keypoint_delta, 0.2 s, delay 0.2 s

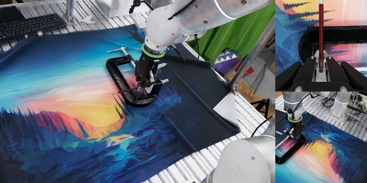R 181 752 746, -3 100 -1, -44 0 90, 7. Camera 815, 16 71 68, 97 -22 0

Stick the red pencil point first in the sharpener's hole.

R506501502496501507502500495
